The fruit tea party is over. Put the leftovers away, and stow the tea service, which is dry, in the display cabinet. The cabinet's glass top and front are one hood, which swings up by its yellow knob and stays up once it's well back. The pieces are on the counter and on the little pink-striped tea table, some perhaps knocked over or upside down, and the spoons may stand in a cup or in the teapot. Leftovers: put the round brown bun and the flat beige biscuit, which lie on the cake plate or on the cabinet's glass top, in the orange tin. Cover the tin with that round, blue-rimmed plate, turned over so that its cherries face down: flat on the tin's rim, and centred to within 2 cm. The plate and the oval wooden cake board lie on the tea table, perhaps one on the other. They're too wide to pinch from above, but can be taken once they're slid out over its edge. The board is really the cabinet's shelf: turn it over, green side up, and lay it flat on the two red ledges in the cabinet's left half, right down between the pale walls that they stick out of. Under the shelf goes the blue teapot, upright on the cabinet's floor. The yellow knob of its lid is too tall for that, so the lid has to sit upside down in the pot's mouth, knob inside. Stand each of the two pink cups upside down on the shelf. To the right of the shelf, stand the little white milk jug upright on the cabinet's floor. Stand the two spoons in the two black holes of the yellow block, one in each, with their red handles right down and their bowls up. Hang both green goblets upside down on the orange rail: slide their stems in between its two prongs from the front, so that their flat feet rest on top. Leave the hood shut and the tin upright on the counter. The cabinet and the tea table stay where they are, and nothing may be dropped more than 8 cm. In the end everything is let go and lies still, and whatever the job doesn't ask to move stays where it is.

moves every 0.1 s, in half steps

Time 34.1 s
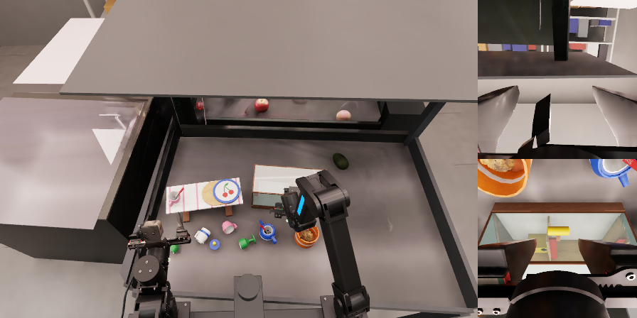C555 R546766373506582557401500510061 L439688333491510599400503491084

R502506504 L502500500500500500482
R506512508 L504500500500500500482
R505522516 L508506502496500502490
R501528520 L510512503494500502500
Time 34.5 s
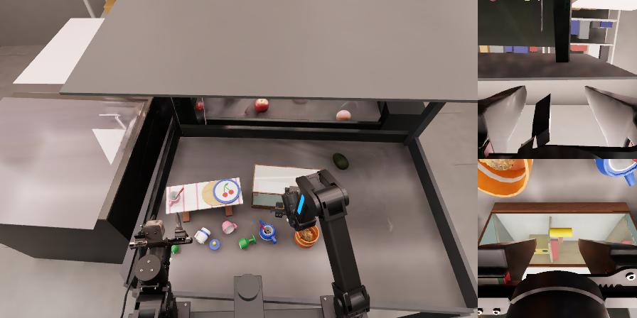C555 R547769375507582557401501511061 L440689333492512599400503492066

R497534522 L510518505490502503500
R497536524 L512524507486504505500
R499532520 L514532509481506509500
R499526516 L513534511479506511500
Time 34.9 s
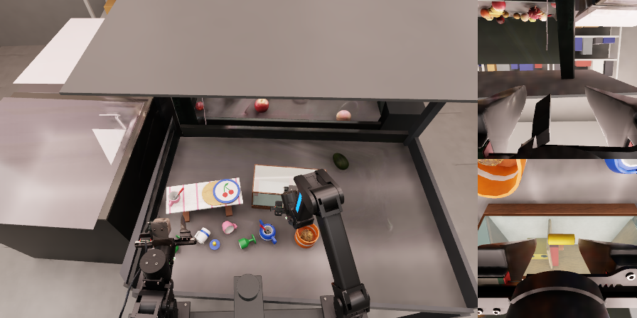C555 R548774379507582557401501511061 L443697334495525597400499495066

R498516508 L513534513481506511500
R496508504 L513532515481506511500
R494504502 L511526517483508511500
R494504502 L509526517485508509500
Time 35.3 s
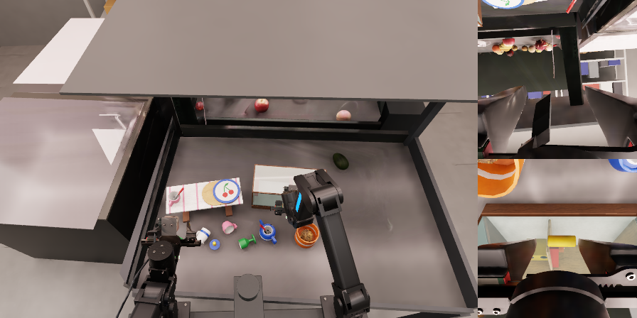C555 R548775380507582557401501511061 L445708335497541591400492500066

R494504500500500502464 L511520519487510509500
R494504500500498502464 L513516523490510507500
R496504498500500502477 L513516525490510507500
R506502496500502498489 L513512527492510508500
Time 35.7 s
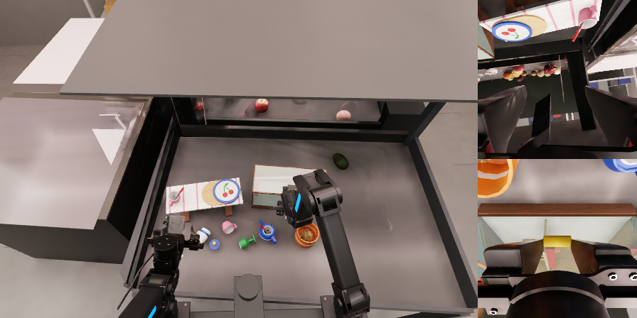C555 R546776380505582558400499509038 L446718335499554584401487507066

R506502498500502498489 L512510531492510508500
R506502498500502498489 L512514531492510506500
R504494494 L512518533492512506500
R500486492 L512520533492512506500
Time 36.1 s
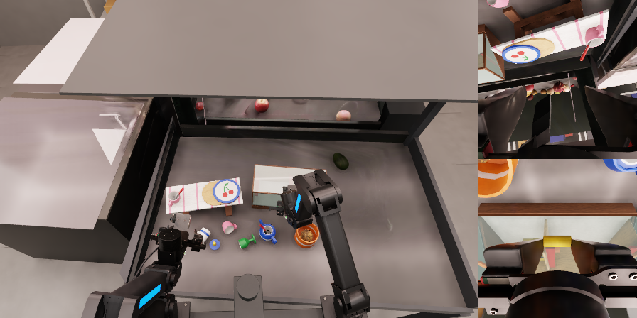C555 R546775380505581558400499509038 L448726337502565576402484515066

R501468490500500498490 L512522535492512506500
R501454486 L510526535490512507500
R501438488502500498490 L512528535490512505500
R500428492 L512530535492512506500
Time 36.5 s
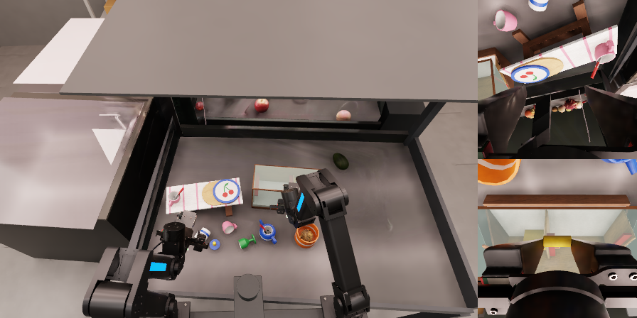C555 R546766379505580559400499509038 L450735339504573568404483524066

R502446494 L510518531496508504500
R504444502502500498490 L508518530496508504500
R506434508504502498490 L508526532494510504500
R508434508 L509526528494510504500
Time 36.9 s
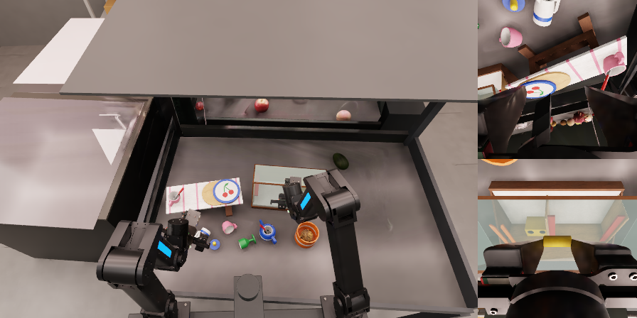C555 R546755379505579561400499509038 L451742340505579561406482530066

R507434516 L510530531494510504500
R507430522504502498490 L510538533492510504500
R507438520 L510532531492510502500
R509436528504502498490 L510534531492510502500
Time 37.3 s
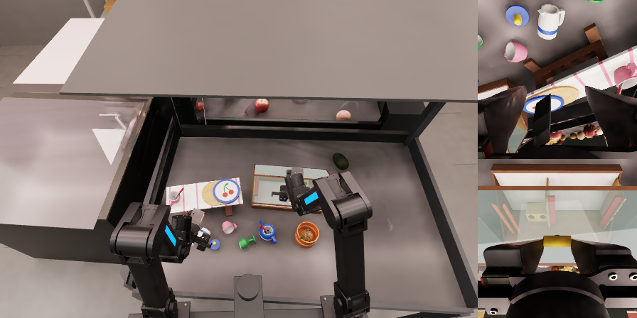C555 R546744383505579562400499509038 L452749343506584555408483536066

R510432539504500498490 L510544531490512503500
R510436537506502498490 L509542524490510503500
R510436547508502498490 L509544524492510504500
R511432557508502498490 L509552528490510501500
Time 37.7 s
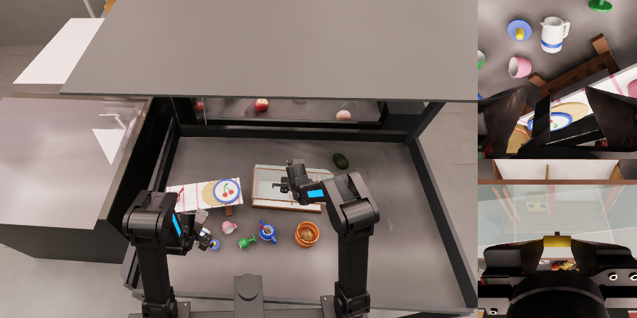C555 R547736387505580560400499509038 L452759345506588547411484542066

R511432561510502499490 L509546526492510502500
R512428575516502497490 L509548526492508502500
R514428583516502497490 L509556526492508502500
R512438575516502497490 L507550524492508502500
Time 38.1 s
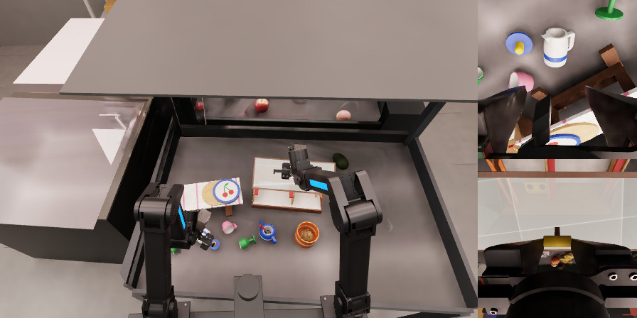C555 R548726398506577563400499509038 L453769347506591540412486546066

R512448573514502499490 L507546522494508500500
R512460575510502499490 L507550524496508500500
R511470563506502498490 L507544522496506500500
R511482561 L507538524
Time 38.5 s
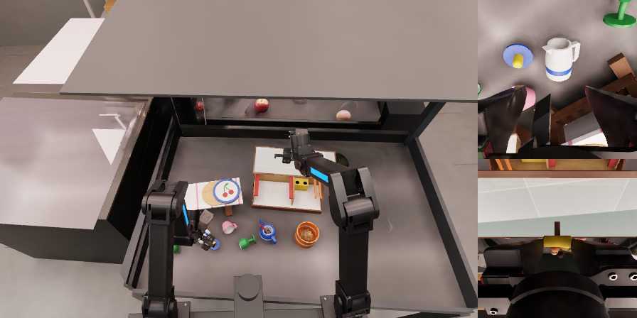C555 R549719411506573568400500510038 L453778349507593536414487549066

R512484567502500498490 L507538524500504500500
R511488559 L507532518
R509494553502500500490 L507524520
R509498551502502500490 L507520520
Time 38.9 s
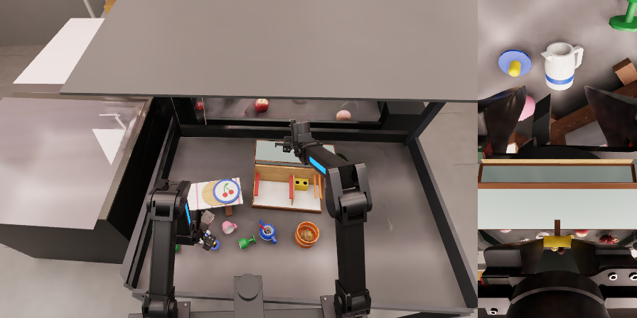C555 R550717422507572569400500510038 L453783351507593535414487550066

R510500547 L505518518502502498500
R508500532502500500490 L505512516
R509502524 L505510516
R509502524 L505510514
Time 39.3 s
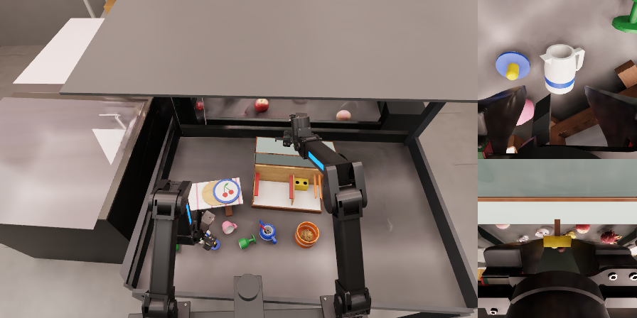C555 R551717429507571570400500510038 L453785351507593535414488550066

R509504522 L505510514
R507502518 L505508514
R507502514 L505508516
R507504514500502500490 L505506514
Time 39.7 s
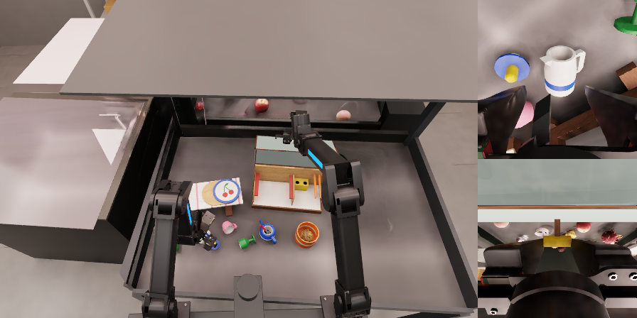C555 R551717432507571570400500510038 L453787352507593535414488550066

R507504516 L505504514
R509502515 L505502512
R508502508 L503502512
R508502502 L503502512
